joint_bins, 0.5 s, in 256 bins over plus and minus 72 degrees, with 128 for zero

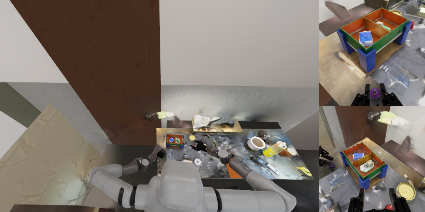R joints 41 89 -70 -118 63 3 14, 409 -199 160, 56 66 -50, 76 -64 1, 49. L joints -43 58 94 -116 -55 2 22, 382 58 44, 62 -61 -49, -71 -71 0, 19. Camera -63 66 1197, 65 3 -76, 4 -100 -1

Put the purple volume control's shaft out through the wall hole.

128 128 128 128 128 128 128 181 129 127 128 130 128 127 128 0
